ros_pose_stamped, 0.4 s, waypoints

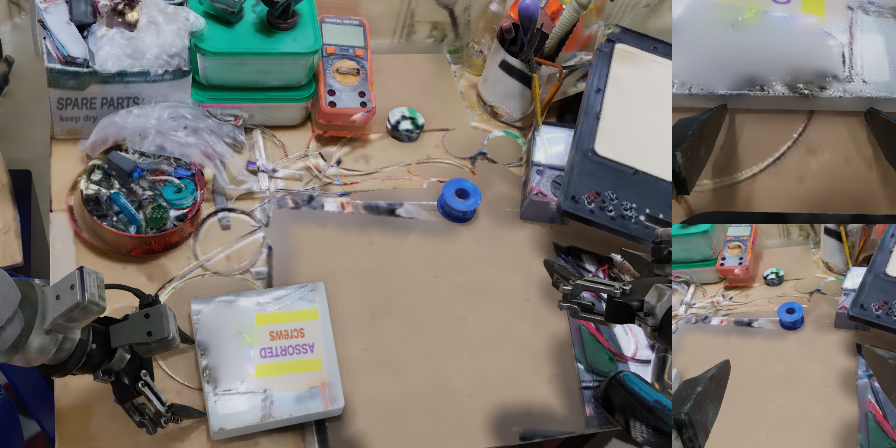R 424 -202 220, 82 14 -55, 16 -99 -2, 88. L 397 187 11, 10 -70 -71, -99 -14 -1, 88. Camera -3 201 876, 57 -18 -80, -10 -98 15
right_pose: {position: {x: 0.4239, y: -0.2021, z: 0.2202}, orientation: {x: -0.879, y: -0.066, z: -0.471, w: 0.046}}
right_gripper: {position: 0.0882}
left_pose: {position: {x: 0.3974, y: 0.1873, z: 0.0112}, orientation: {x: 0.699, y: -0.606, z: 0.289, w: 0.247}}
left_gripper: {position: 0.0882}

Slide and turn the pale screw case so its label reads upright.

right_pose: {position: {x: 0.4238, y: -0.2021, z: 0.2200}, orientation: {x: -0.879, y: -0.069, z: -0.471, w: 0.044}}
left_pose: {position: {x: 0.3841, y: 0.1146, z: 0.0137}, orientation: {x: 0.770, y: -0.508, z: 0.322, w: 0.210}}
